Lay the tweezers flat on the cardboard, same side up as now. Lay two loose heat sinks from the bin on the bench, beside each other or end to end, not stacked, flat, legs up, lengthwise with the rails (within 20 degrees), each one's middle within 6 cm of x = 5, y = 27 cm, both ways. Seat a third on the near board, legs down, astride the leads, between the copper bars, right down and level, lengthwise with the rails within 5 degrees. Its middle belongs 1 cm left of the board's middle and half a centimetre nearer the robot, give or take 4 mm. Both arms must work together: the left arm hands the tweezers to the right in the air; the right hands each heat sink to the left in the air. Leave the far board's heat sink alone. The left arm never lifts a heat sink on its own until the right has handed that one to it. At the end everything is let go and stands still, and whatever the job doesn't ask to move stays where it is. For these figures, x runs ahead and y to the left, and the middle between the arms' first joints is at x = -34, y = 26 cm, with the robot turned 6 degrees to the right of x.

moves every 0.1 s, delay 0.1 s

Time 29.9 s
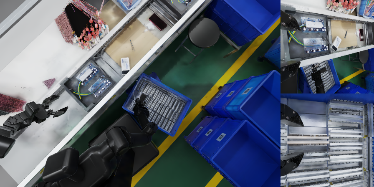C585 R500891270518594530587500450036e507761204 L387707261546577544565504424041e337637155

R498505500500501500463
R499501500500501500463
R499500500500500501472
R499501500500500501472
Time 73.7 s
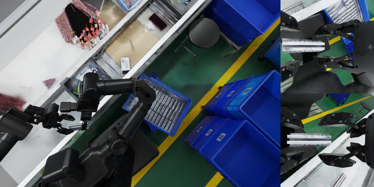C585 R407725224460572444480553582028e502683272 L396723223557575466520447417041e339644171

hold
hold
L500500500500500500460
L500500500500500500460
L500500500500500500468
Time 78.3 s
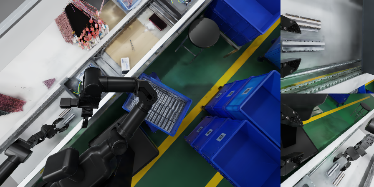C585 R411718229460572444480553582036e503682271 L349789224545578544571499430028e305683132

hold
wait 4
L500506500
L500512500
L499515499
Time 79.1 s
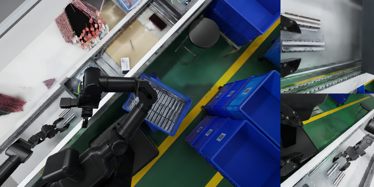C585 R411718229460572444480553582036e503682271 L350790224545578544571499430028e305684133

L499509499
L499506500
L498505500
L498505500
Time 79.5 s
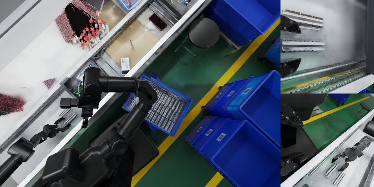C585 R411718229460572444480553582036e503682271 L350793224545578544571498430028e304685134

L498505500
L499504500500500501515
L499502500500500501515
L499501500500501500512
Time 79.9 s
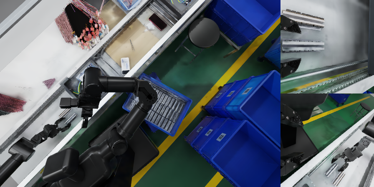C585 R411718229460572444480553582036e503682271 L350794224545578544571499430032e304686135

L499501499500501500506
L498501499
L498502499
L498502499
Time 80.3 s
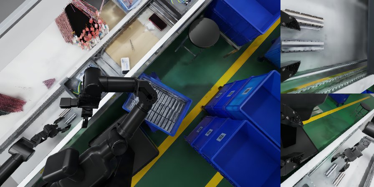C585 R411718229460572444480553582036e503682271 L350794224545577544571499429041e304686135

L498502499
L497496498
L497490497
L498489498
L498489498
L497488496
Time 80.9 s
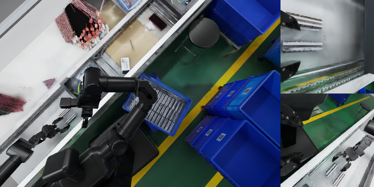C585 R411718229460572444480553582036e503682271 L349791224545577544571499429041e305684132

L496487496
L497488497
L498493498
L499498499
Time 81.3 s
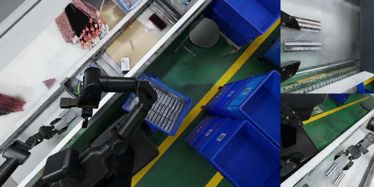C585 R411718229460572444480553582036e503682271 L348786223545577544571499429041e305682129

L500501498
L500501498
L500501498
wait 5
R501503500496501499500e502503500
R504511499486506497500e511513497
R507520499474513494500e524526490
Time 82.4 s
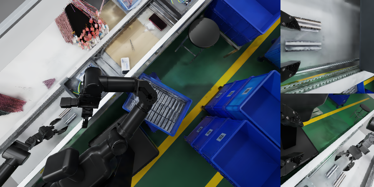C585 R411719228460570440481557580036e505684270 L348786222545578544571499429041e305682128

R511528498463519492500e534534482
R514533499455523491500e541536471
R518537501452528491500e545531460
R522539503452532491500e547523449
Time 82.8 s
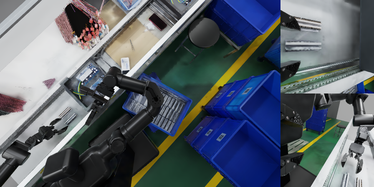C585 R415729228445535424506592539036e518695261 L348786222545578544571499429041e305682128

R527538503455533493500e543514443
R530535503461533494500e536502443
R530531503469530494500e527493448
R527524501477523495500e518490459
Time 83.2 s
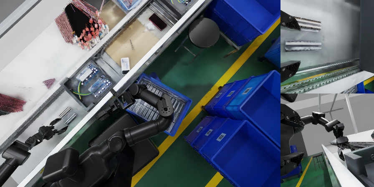C585 R425743230415501448517595474036e534700240 L348786222545578544571499429041e305682128

R518515499486514496500e510493475
R507507500495506498500e504496489
R501501501
hold
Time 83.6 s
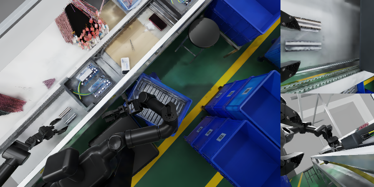C585 R431749231407497464514588456036e538698230 L348786222545578544571499429041e305682128

hold
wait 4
R502509506502502498500e501501497
R509533523508507492500e503504490
R523565546516514485500e506510479
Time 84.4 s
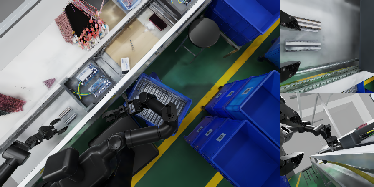C585 R432752233406501466516589458036e539699228 L348786222545578544571499429041e305682128

R542591568522521478500e507517470
R565608582523527472500e506524462
R590618584522530468500e502533458
R559570547511519481500e500523475
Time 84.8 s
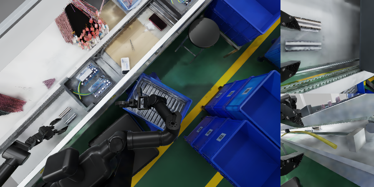C585 R454792261409541502539590479036e541706217 L348786222545578544571499429041e305682128

R568571536509519480500e496527475
R601604536511525469500e490542466
R574574517505519479500e492531475
R562569499502516482500e487534480
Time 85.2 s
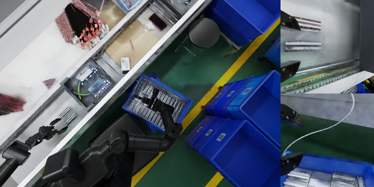C585 R488827276435567535563574476036e538719203 L348786222545578544571499429041e305682128

R580592491503518474500e478547475
R578606463498519472500e471553472
R546589457497514478500e468548480
R522569460497509483500e470540487
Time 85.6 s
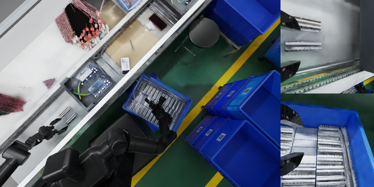C585 R518863268472584547579548461036e530735194 L348786222545578544571499429041e305682128

R508551467496505488500e475529492
R500529481497503494500e484518497
R499511494e494507500
R500503500
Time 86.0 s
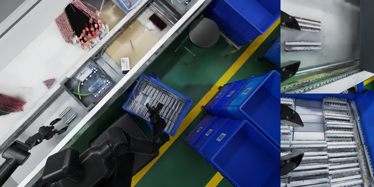C585 R522880257488588545582534454036e522746190 L348786222545578544571499429041e305682128

hold
hold
hold
R498505501
R497511501
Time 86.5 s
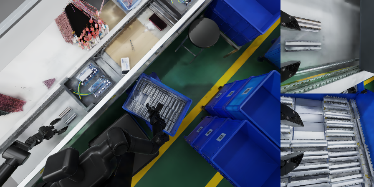C585 R522881257489588545582534453036e521747191 L348786222545578544571499429041e305682128

R497513501500499500500
R497513501
R498509500
R498505500
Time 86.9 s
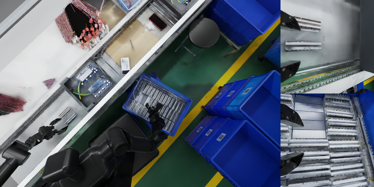C585 R521885257489588545582534454036e519750193 L348786222545578544571499429041e305682128

R500505499
R499506499
R499506499
R496503500
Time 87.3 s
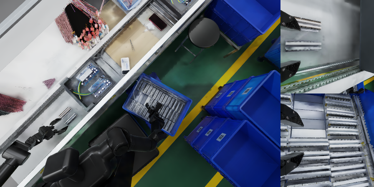C585 R521887258489588545582534454036e517752195 L348786222545578544571499429041e305682128

R493501501
R492501501
R493501501
R492501501
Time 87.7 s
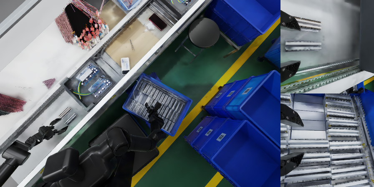C585 R520888258489588545582534454036e517753195 L348786222545578544571499429041e305682128

R491501501
R491501500
R494497499499500498500
R496493499497499495500
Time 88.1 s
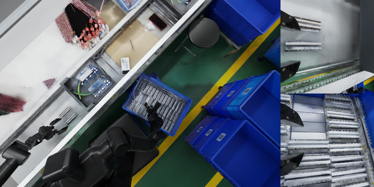C585 R518888259490589545582533454036e517752194 L348786222545578544571499429041e305682128

R499493499496499493500
R501495500496500492500
R500496501496500492500
R500497501495499492500
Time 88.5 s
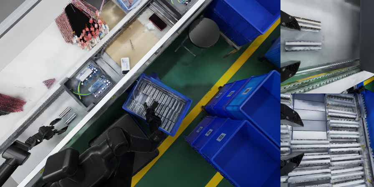C585 R518886258500592540585521452036e518751193 L348786222545578544571499429041e305682128

R500498500495499492500
R500498500496499492500
R499498500496499492500
R499497502495500492500
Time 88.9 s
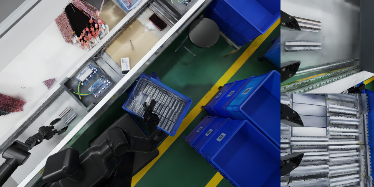C585 R520885258512594533587506451036e518751193 L348786222545578544571499429041e305682128

R497498502497500496500
R496499503
hold
hold
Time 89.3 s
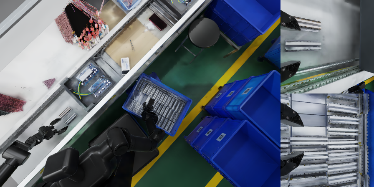C585 R519884258517594530587500451036e518751194 L348786222545578544571499429041e305682128

hold
R500506499
R501512499
R502515500
R502515500
R499512500
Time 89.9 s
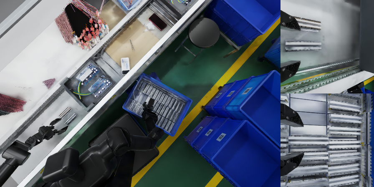C585 R520889259516594530588500452036e516754196 L348786222545578544571499429041e305682128

R496509500500502500500
R495508501
R496508501
R497505501500501500463
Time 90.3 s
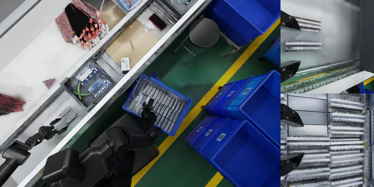C585 R519892259517594529587500450036e513756198 L348786222545578544571499429041e305682128

R498502500500501500463
R499501500500500500472
R499501499500500500472
R499501499500500500472
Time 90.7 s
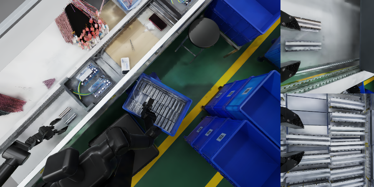C585 R519893259517594529586500450028e512757199 L348786222545578544571499429041e305682128

R499495499
R499489499
R500491500
R501490502
R501487501
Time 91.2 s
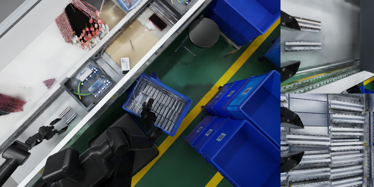C585 R518890259517594529587500450028e514755197 L348786222545578544571499429041e305682128

R502488501
R502488501
R501486502
R502488502
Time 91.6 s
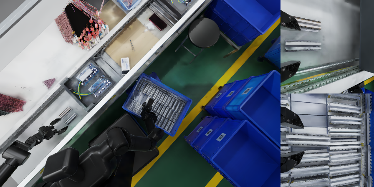C585 R518886259517594529586500450028e517753195 L348786222545578544571499429041e305682128

R502494502
R501498501
R501499501
R501499501
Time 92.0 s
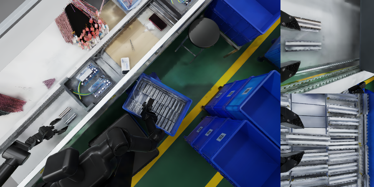C585 R518883259517594529587500450028e518751194 L348786222545578544571499429041e305682128

R501499501
R501499501
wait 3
R500498501500499501490e502498501
R498495505500496503490e506494503
R495490509500492507490e512489506
R490484511499488511490e517483510
R485478509498485513490e521478514
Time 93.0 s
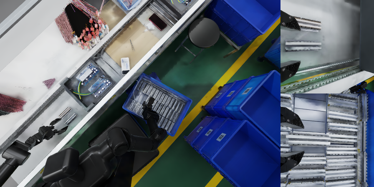C585 R516881261507595530590507457028e522747196 L348786222545578544571499429041e305682128

R478471506496483516490e523474517
R469463499494481520490e523470520
R463455491492480522490e522467524
R458448480489479523490e520465527
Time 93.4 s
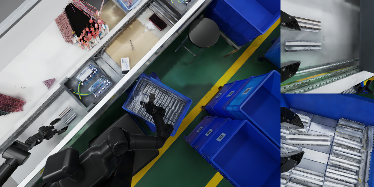C585 R504867262474594521593530480028e531737204 L348786222545578544571499429041e305682128

R455441469486479524490e516465529
R455434460482480524490e512466531
R457428454479482523490e508468532
R461424452478484522490e504470532
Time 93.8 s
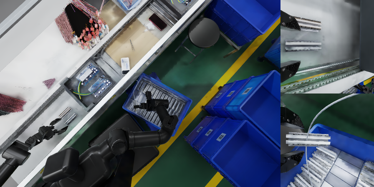C585 R484841248440579488580560495028e537723216 L348786222545578544571499429041e305682128

R468424453477486520490e501474530
R475427457477489517490e498479528
R480434465478491514490e497483525
R485444472481493511490e496487521
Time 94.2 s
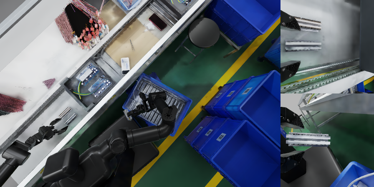C585 R471810230427550454562577485028e537713228 L348786222545578544571499429041e305682128

R490458481486495508490e496491515
R495475489491498504490e498495508
R498491496497499501490e499498503
R499497499
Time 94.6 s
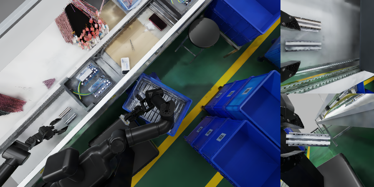C585 R468795223426534442556580476028e536709234 L348786222545578544571499429041e305682128

hold
hold
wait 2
R496496498498502502490e500502499
R485487496495505508490e501508494
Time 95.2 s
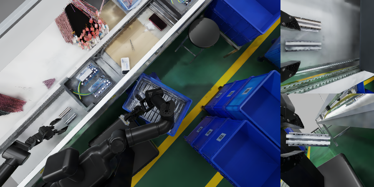C585 R467795223426534442556580476028e536709234 L348786222545578544571499429041e305682128

R472476493490509516490e501517489
R461464492486512522490e499526485
R454453493482513527490e497533483
R452444498480513532490e492539484
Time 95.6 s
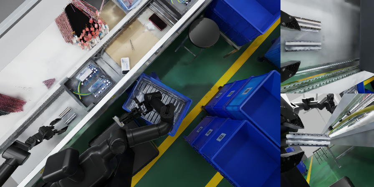C585 R455782221413504450529585456028e536717229 L348786222545578544571499429041e305682128

R456439503478513535490e487544486
R463439507477510536490e481546489
R472443509477507535490e477545493
R479451512478504532490e474541498
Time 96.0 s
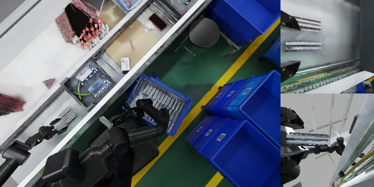C585 R439757224419447475479567429028e530734224 L348786222545578544571499429041e305682128

R486462511481502527490e475534500
R491473509486500520490e479525502
R494485505492499512490e486515502
R497495501497499505490e494507501
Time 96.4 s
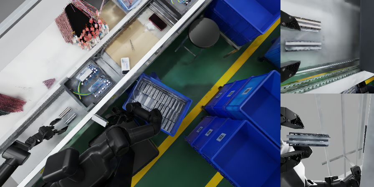C585 R434743229442419494458536417028e522746223 L348786222545578544571499429041e305682128

hold
hold
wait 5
L505495507501503500500e500498506
L522480522505512498500e500495521
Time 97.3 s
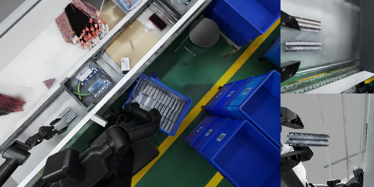C585 R433742229444417495458534416028e520747224 L348785223545578544570499429041e305682130

L547460540510525494500e501493542
L573444546514537492500e505494559
L596433538516545490500e511498569
L609428521517550488500e517503573
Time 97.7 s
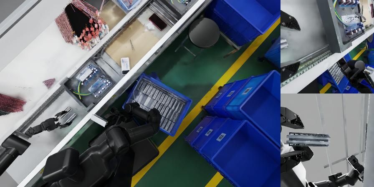C585 R433742229444417495458534416028e520747224 L372767236568566530536506407041e307680147

L606430502517551488500e523509570
L590439488516546489500e525512561
L567452483513536490500e523512546
L539472488508522494500e516509528
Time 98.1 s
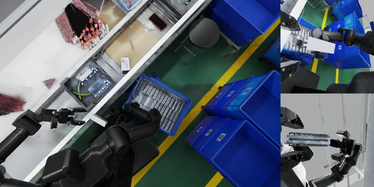C585 R433742229444417495458534416028e520747224 L411740235585551488471527408041e315682172

L515489496504508497500e506504511
L503498501
hold
hold
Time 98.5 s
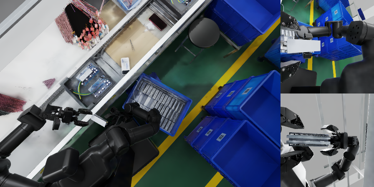C585 R433742229444417495458534416028e520747224 L418735233585548480461533414041e318684178

hold
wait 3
L504504499500499500513
L508507498499499500513
L509510496499500501510
